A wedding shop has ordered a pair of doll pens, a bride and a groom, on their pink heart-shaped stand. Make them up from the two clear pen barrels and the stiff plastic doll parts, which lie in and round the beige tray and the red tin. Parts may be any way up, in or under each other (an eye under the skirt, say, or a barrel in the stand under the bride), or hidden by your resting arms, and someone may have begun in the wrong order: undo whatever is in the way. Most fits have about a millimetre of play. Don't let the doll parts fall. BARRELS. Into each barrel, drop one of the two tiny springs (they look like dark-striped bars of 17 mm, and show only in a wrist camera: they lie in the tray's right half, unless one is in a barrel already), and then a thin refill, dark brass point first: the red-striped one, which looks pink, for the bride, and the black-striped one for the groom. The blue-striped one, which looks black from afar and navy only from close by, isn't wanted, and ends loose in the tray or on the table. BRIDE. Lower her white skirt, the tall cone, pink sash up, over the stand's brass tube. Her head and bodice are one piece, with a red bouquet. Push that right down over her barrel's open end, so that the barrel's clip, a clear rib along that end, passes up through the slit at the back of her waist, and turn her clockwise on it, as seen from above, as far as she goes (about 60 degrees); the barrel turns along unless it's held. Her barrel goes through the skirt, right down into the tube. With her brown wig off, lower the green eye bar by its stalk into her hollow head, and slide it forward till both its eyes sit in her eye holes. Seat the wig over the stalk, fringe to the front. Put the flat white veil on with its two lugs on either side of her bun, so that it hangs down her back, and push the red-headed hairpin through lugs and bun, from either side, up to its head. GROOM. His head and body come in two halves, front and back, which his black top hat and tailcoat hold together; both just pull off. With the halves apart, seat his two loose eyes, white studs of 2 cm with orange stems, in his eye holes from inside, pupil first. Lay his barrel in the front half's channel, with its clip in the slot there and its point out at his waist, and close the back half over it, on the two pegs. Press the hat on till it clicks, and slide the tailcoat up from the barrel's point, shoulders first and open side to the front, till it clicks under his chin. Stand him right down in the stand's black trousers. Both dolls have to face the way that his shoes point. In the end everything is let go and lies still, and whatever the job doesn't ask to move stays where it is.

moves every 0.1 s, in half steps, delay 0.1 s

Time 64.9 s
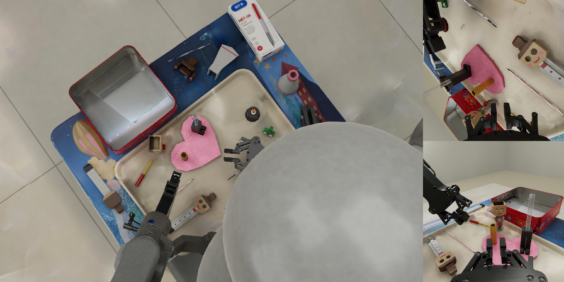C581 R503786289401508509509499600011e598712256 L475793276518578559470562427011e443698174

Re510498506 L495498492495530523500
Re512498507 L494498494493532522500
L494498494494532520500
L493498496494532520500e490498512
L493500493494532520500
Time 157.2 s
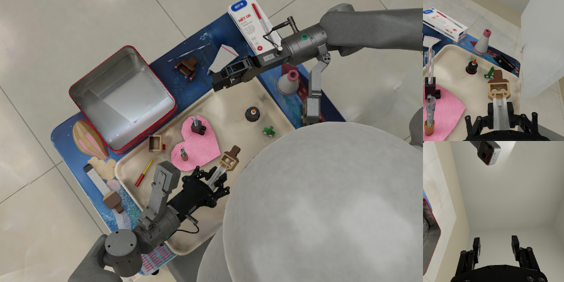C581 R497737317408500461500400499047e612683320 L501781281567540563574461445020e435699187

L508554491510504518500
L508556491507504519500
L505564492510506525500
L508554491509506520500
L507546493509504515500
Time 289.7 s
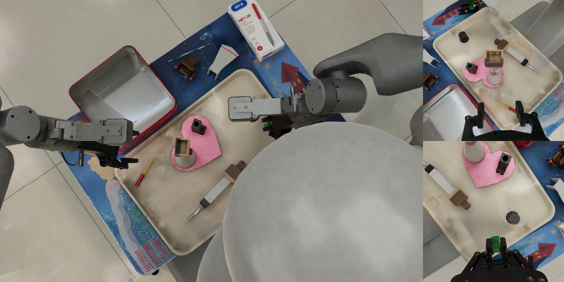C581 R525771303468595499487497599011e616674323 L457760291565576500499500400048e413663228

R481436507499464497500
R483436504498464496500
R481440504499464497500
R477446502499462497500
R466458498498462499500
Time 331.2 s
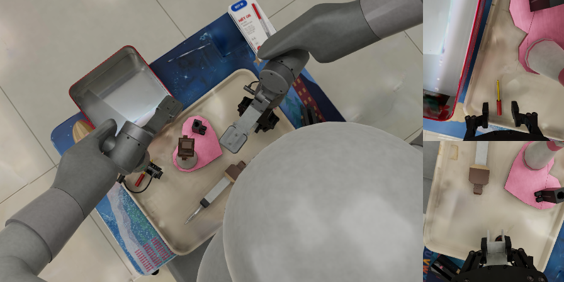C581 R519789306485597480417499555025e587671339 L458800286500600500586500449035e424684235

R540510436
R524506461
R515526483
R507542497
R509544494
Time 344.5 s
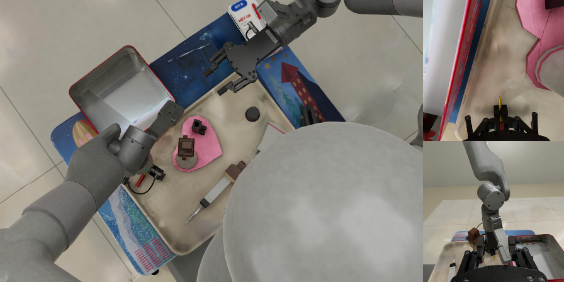C581 R496742317421511439439500579037e597677333 L458812286500600500586500450003e429688240

hold
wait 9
R477502483500500500495 L497472501503500499500
R455506467500500500495 L498442503506500499500
R465502469500500500490 L494448510507498500500
R490500486500500500490 L499446513516498493500
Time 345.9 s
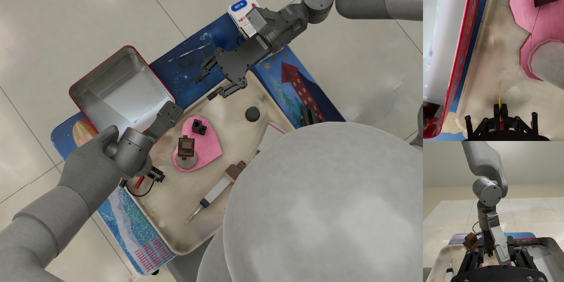C581 R491742314421511440440499580032e596678333 L458806285501600501586500450003e425685237

R501502498500500500492 L503434511526498488500
L496442514524498492500
L498442511521498492500
L503430514528498489500
L497440512522498490500
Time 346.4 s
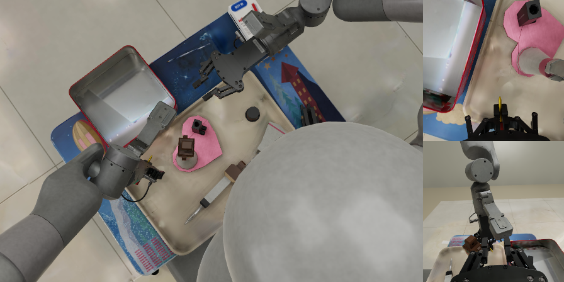C581 R490742313421510440440499580023e595679333 L460792286511597520587501451003e417678224

L498440511522498490500
L504428512528498489500e487476426
L503442507520498491500e493484436
L506444506521498489500
L505430510527500486500
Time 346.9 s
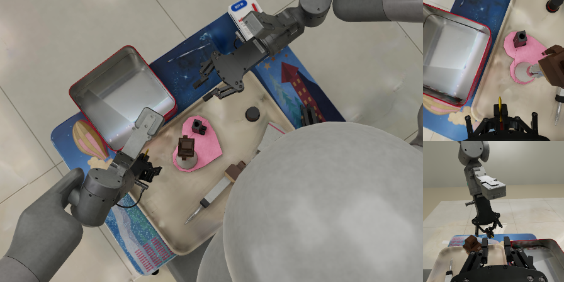C581 R490742313421510440440499580023e595679333 L460777289519590540588503453003e413671208

L501444506521498489500
L500442507521498489500
L505428510526498488500
L500442507521498492500
L502442508522500490500
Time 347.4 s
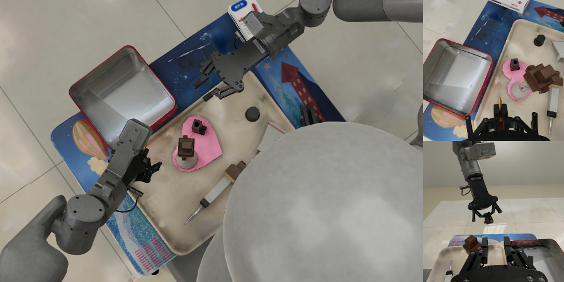C581 R490742313421510440440499580023e595679333 L462761290527577558589503454003e413665195

L504430509527500486500
L500444504521498489500
L501444506521498489500
L508430510527500486500
L505446508520500491500
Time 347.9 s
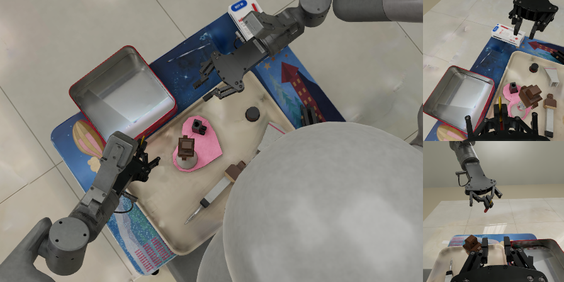C581 R490742313421510440440499580023e595679333 L463746292535559573590503455003e415661185

L512456515521498489500e508506484
L525448525531498484500e506518494
L538466533532498482500
L544482546531498484500
L532494532518500490500
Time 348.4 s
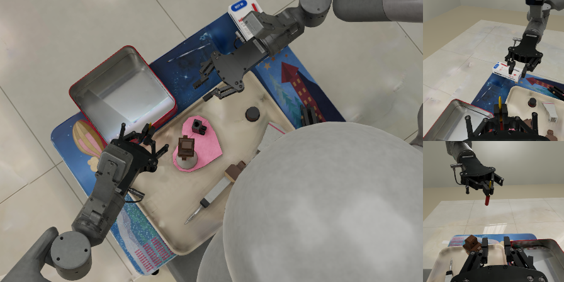C581 R490742313421510440440499580023e595679333 L470734299540533586590502457003e416664185

L531502529515500491500
L535498538521498489500
L540500537519498488500
L521502523510498495500
L514500518509500496500
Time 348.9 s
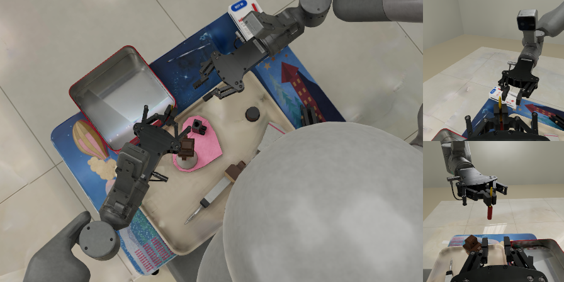C581 R490742313421510440440499580023e595679333 L479733306542515589590500457003e416676195

L514496523512498496500
L517498522510498495500e514534516
L513498517508498495500e512528510
L510498514507500497500
L508498514507500497500
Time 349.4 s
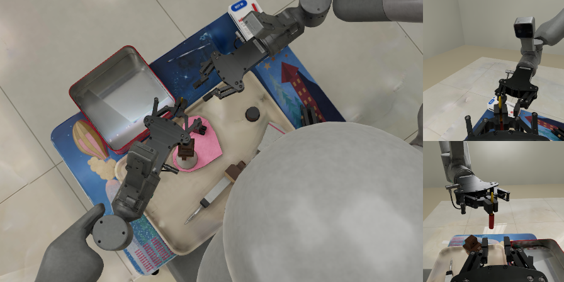C581 R490742313421510440440499580023e595679333 L484733310543506590590500457003e419682199

L505498515506498499500
L506498513506498499500
L504496512507498497500
L503496511
L499498509
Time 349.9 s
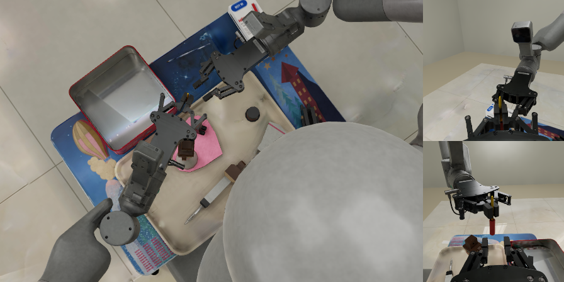C581 R490742313421510440440499580023e595679333 L486733312543501590590500457003e420686202

L496498507
L497498505
L497496505
L497496505
L498496503
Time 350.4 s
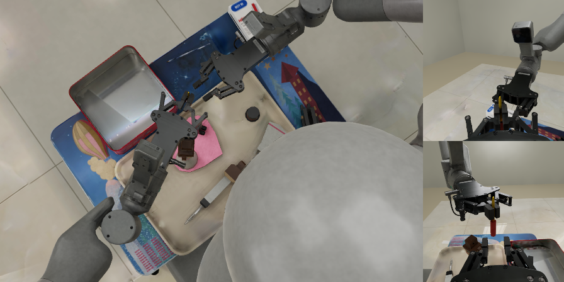C581 R490742313421510440440499580023e595679333 L486733313543500590590500457003e420686202

L499498502
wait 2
R489502488494500501500
R479502480491500504500
R477502476490498505500
R482502487491500504500
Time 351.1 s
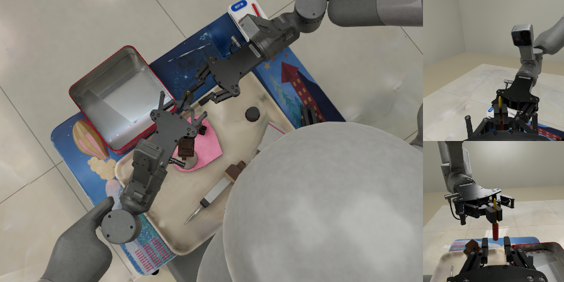C581 R488743310421507440440502580023e593681333 L486733313542500591591500458003e420686202

R485502490
R486500492
R486500492
R486500489
R488500490
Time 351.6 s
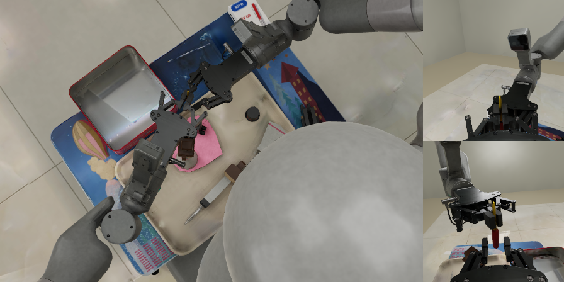C581 R484743308420504440440504580023e590684332 L486733313542500591591500458003e420686202

R491500492
R494500494
R496500495500498500495
R498500496500498500495
R498500499500500500490
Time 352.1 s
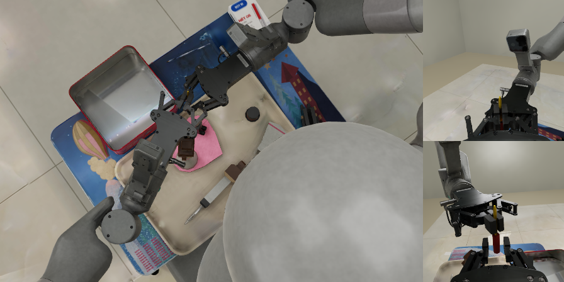C581 R483743307421503439439503579021e589684332 L486733313542500591591500458003e420686202

R499500502500500500490
R499500502500500500492
R500500500500500500494
R498500499500500500495
R498500499500500500495
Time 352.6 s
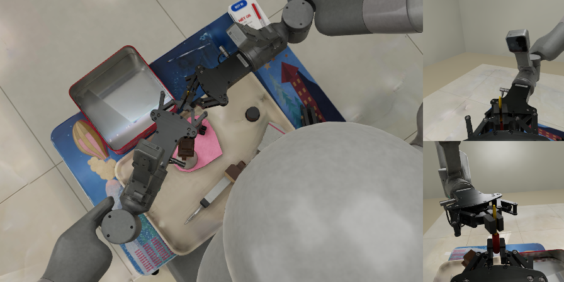C581 R483743307421503439439504579009e589684332 L486733313542500591591500458003e420686202

R500500500500500500495
R500500500500500500505
L499500502500500500514
L499500502500500500513
L500500500500500500509
